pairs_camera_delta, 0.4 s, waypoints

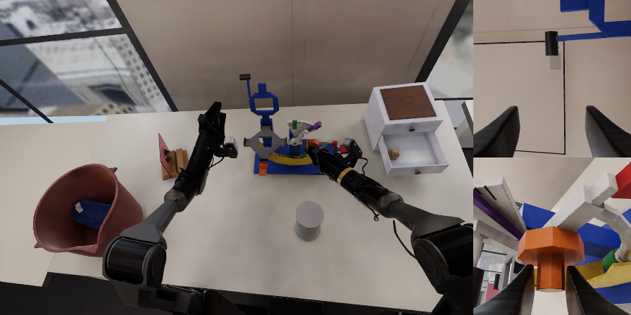R 235 -17 833, -45 -49 74, 59 46 66, 21. L -49 -131 767, 31 -90 31, 18 38 91, 52. Camera 892, -18 -51 -84

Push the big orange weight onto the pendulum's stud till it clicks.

R: position x=-2 y=+8 z=-4 rotation rx=+0.0 ry=+0.4 rz=-0.3 grip=+9 | L: position x=+0 y=+0 z=+0 grip=-1
